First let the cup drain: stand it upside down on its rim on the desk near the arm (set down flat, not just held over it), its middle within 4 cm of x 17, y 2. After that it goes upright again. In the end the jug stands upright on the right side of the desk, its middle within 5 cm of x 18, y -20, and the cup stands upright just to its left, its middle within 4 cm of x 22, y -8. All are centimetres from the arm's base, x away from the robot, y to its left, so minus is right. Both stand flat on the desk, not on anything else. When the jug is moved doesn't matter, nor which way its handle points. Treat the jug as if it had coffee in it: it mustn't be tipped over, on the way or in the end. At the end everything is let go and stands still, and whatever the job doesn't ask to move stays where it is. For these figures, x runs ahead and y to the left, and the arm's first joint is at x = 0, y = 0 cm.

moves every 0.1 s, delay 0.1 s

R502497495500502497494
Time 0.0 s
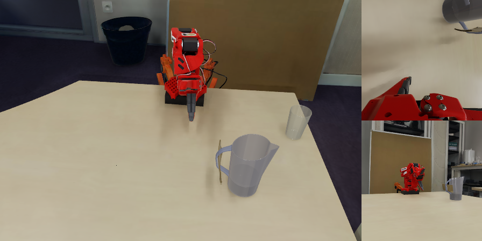C538 R507612385504583444521554581112

R504496491501505495495
R509491484502509490485
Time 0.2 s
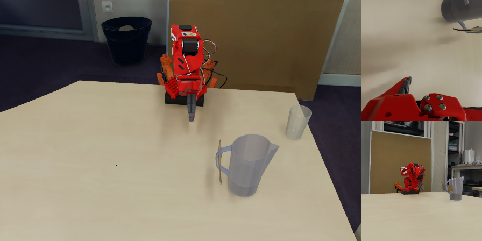C538 R507611384504583445525553581107

R513486477502512487488
R516485475502512486480
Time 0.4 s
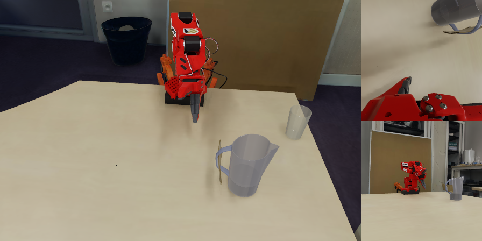C538 R509609381507583445534550580100

R517485475502513486486
R520485476503513485480
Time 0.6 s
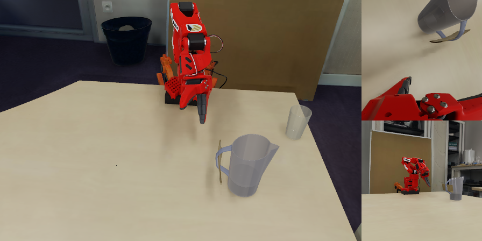C538 R513605375511583446549543576085

R522485475502512485487
R524485477503512486480
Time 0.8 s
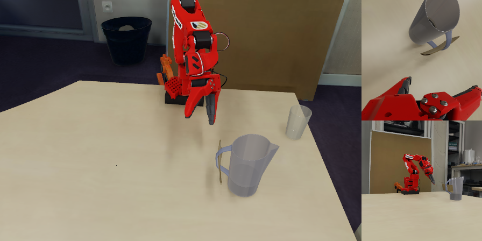C538 R517602370515583446560536571074

R525486478504512486486
R526486480504512486480
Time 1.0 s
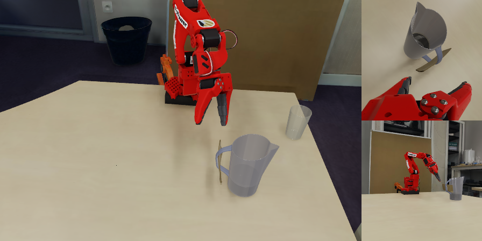C538 R522598364519581445570528565062

R525488483505511488487
R517493489504507492492
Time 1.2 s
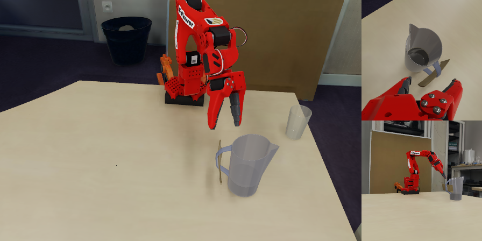C538 R527595361522581446578519560051

R515495492503506494487
R515496494504506493488
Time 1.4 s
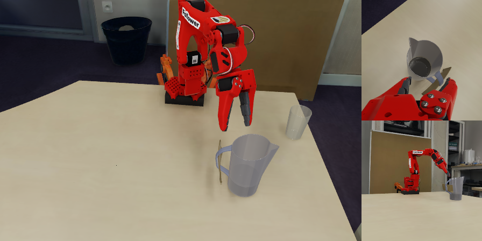C538 R529593359523581446581514557046

R515496494503505494492
R512497495503504495500
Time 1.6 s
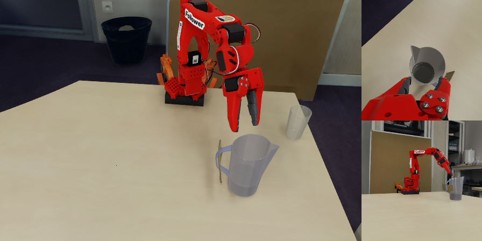C538 R532592358525581447583510554039

R510498496503504496500
R507500498502502498500
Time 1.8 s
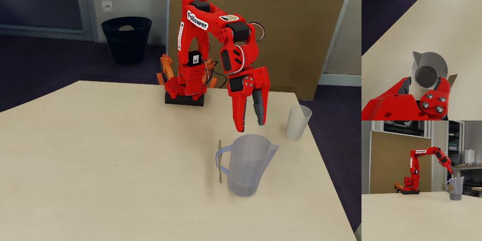C538 R533591357526581447585507553039

R506501498502502498495
R507500498503503498495
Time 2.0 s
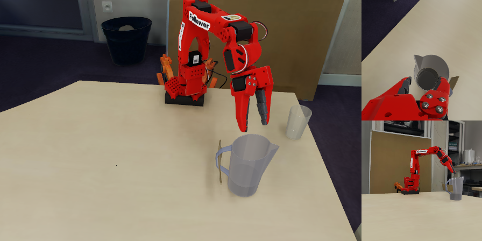C538 R534591357527580447585506552038

R508500498503503497500
R508500498502503497500
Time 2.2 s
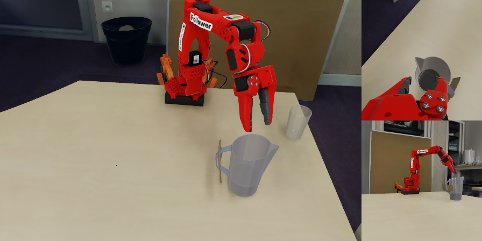C538 R536590356527581447587503550034

R506501498502502498500
R504502499
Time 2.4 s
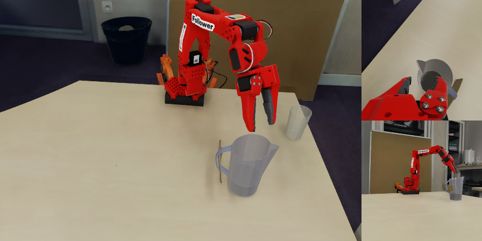C538 R537590356528580447587501549034

R502503500
R501503501
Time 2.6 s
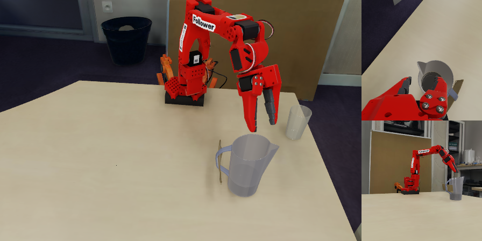C538 R537590355528580447587501548034

R501503501
R501502501
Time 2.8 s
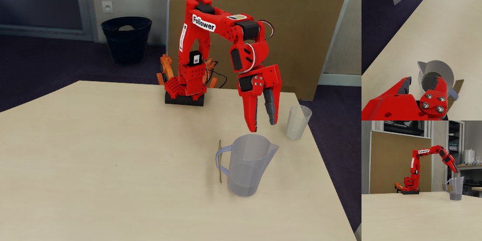C538 R537590355528580448588501548034

hold
hold
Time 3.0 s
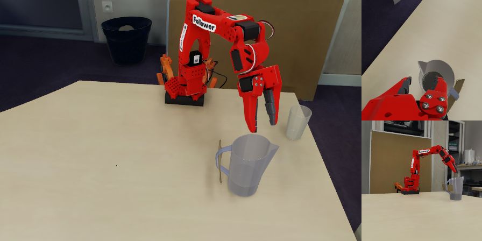C538 R537590355528581448588501548034

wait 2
R500506498
R500511496
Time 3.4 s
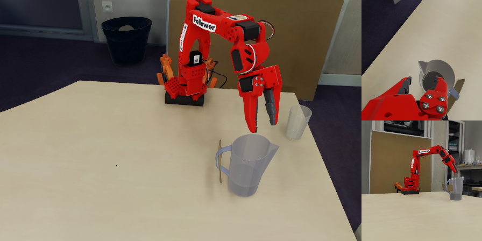C538 R537590356528581448588500548034

R500514494
R499516494501501501500
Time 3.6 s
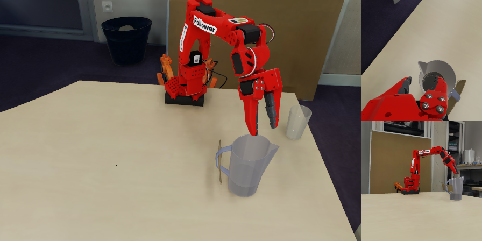C538 R538592355528581448588500548034

R498514495
R497511496500501500500
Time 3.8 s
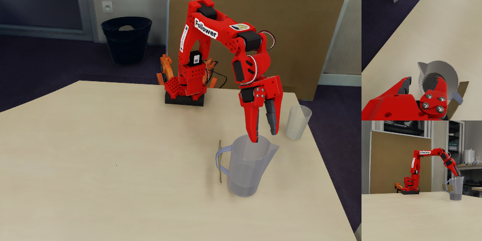C538 R538595354528581449588500548034

R497509497
R498507498
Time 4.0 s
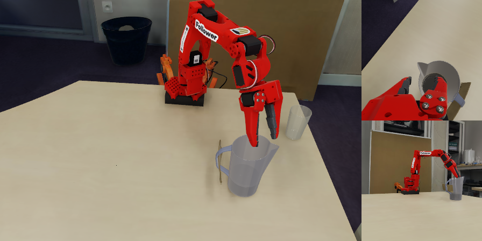C538 R539597353528581449588500548034

R497507497500502500495
R495508496500502500495
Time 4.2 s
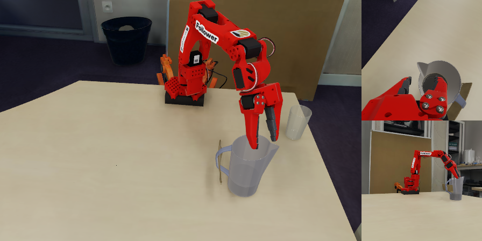C538 R539598353528581448588500548033

R494509496
R494506496
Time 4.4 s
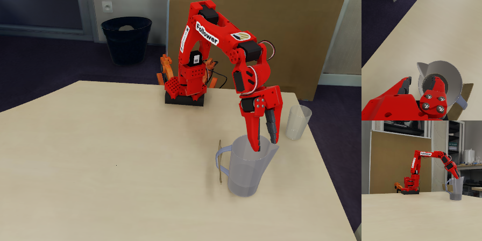C538 R539599352528581449588500548030

R496503498500502500470
R497502498500501500470
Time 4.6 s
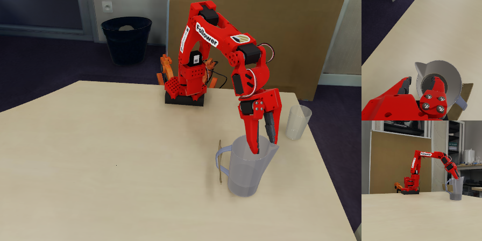C538 R538600352527581449588500547018

R496502498500501500482
R497501499
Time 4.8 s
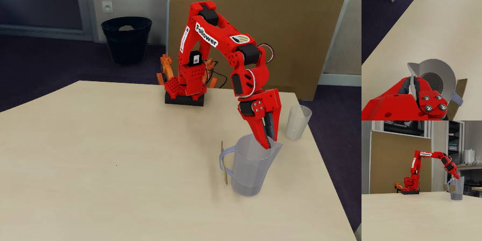C538 R538600352527581448588500547003

R497501499
R498502499
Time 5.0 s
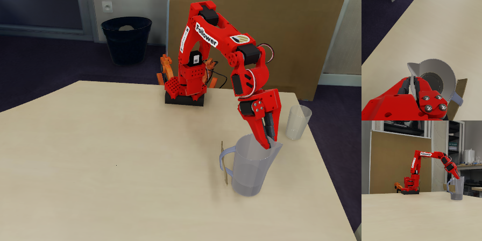C538 R538600352527581448588500547003

R498501499
R498501500
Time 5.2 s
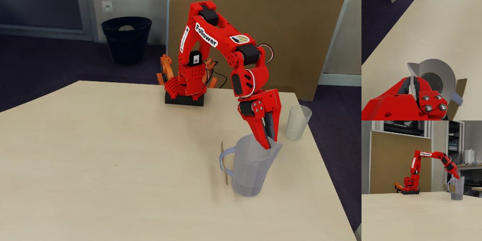C538 R538599352527581448588500547003

R498501500
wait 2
R499494500
R499488500
R488481495499505500498
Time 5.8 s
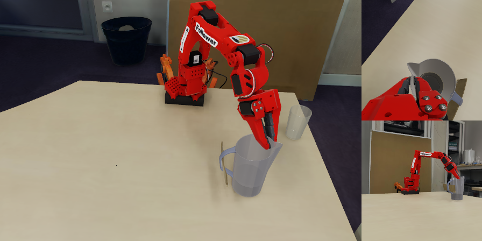C538 R537599352526582449589500546003

R479478492499508499498
R471483489497512499498
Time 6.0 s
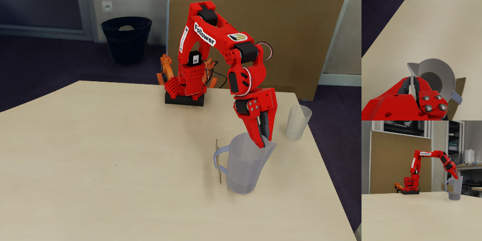C538 R534599352523584451591500542003

R469486488495512498498
R468489490496512499498
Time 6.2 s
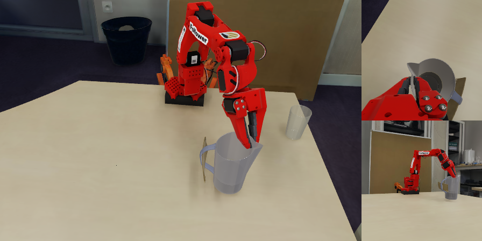C538 R527598350518585450594500534003

R467490493496512499498
R467491495496513499498
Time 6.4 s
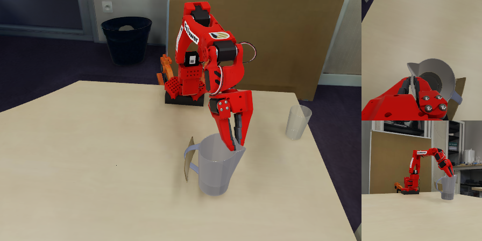C538 R520597348513584448597500524003

R467490496496513499498
R467490498496512500498
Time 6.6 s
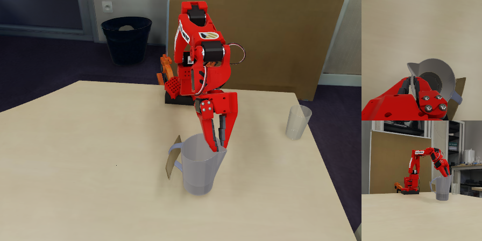C538 R512598348508585448599500515003

R466489499495513500498
R467491500496513500498
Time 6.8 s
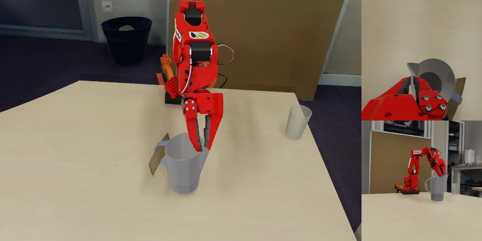C538 R503598349502585448600500503003

R468491502495512500498
R467490504495513501498
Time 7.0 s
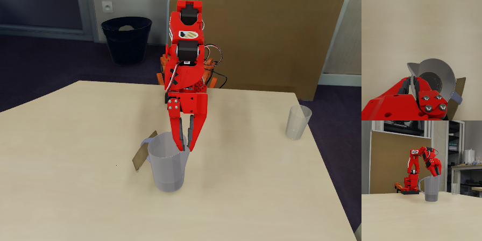C538 R498598349498585448600500496003

R468489504495512501498
R468490506496513501498
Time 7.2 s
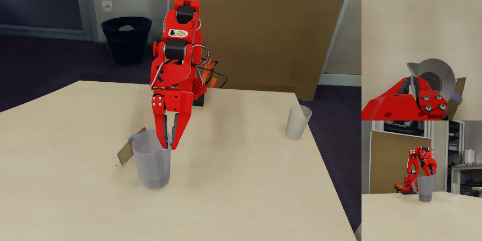C538 R491598351493585448599500486002

R468490509496513501498
R470490510496512501498
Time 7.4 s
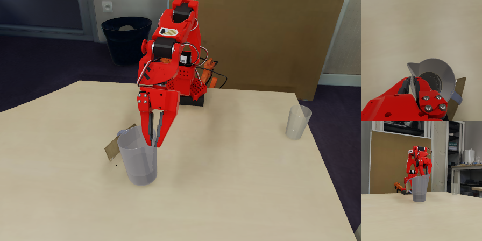C538 R482598354487585450597500474002

R471490511495512501498
R469490513495513502498
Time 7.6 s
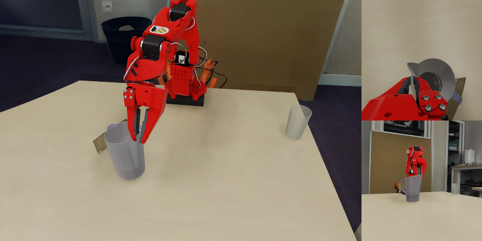C538 R478598356483585451595499467002

R470490513495513502498
R472491515496513502498
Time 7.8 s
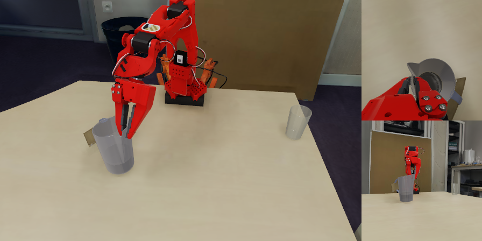C538 R471598359479585453591499458002

R472490517496513502498
R474490517496512503498
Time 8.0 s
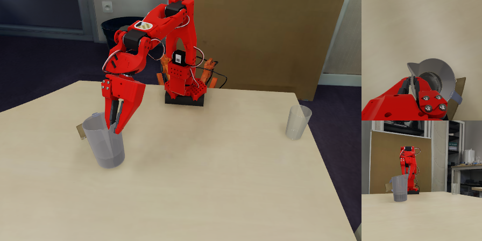C538 R466598363474586455586499449002

R477490516496511503498
R479491516496511503498
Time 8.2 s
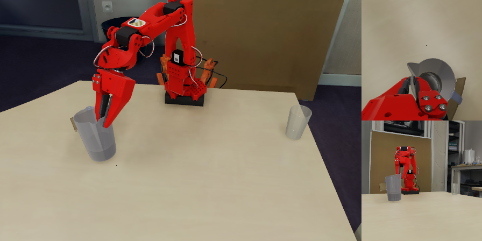C538 R460598369470586458580499440002

R482492515496509503498
R486491510497506503498
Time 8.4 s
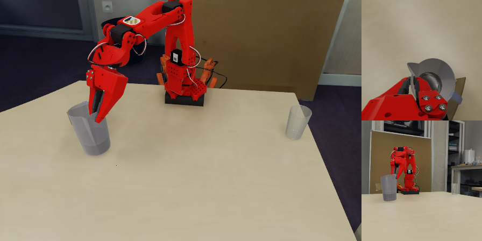C538 R457599372467586460576499435002

R490495505497504503498
R493498503496503503498
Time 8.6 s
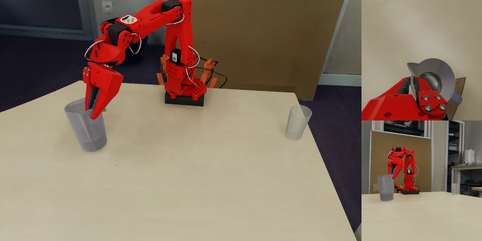C538 R454599374465585461573499431002

R495499501497502503498
R496499501497501503498
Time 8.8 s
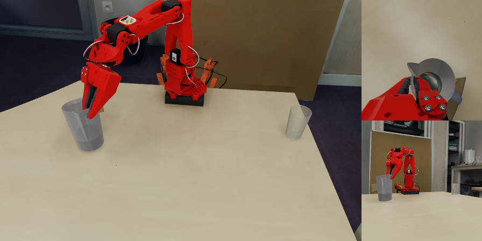C538 R453599375463584461572499430002

R496500501498501503498
R498503501
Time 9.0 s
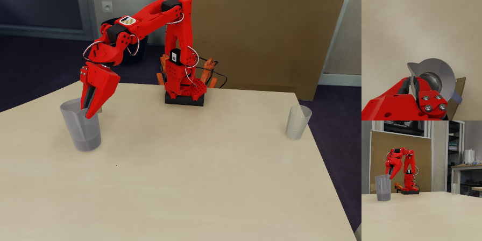C538 R452599375460582459571499429002

R499504500
R500505499
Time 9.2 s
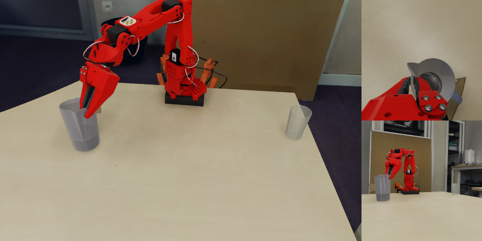C538 R452599375459581458570499429002

R501505500
R501503500501500499529
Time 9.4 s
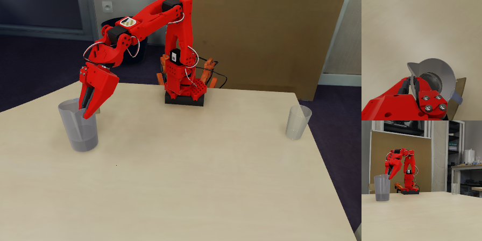C538 R451599375458580457570499429003

R502503500501500499529
R502502500501500499522
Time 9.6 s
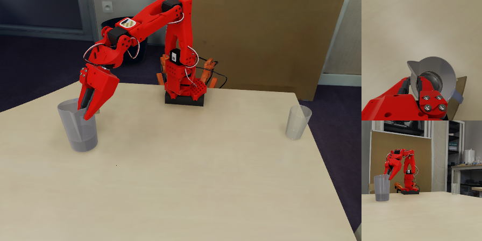C538 R452601375459581459570499429025

R500499499500499500506
R500498498
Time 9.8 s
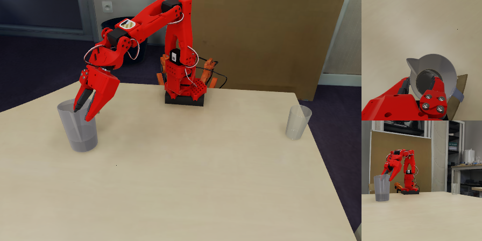C538 R452601375459582459570499429030

R500498498
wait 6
R503495500
R507490500500498500500
R514482499499495501500
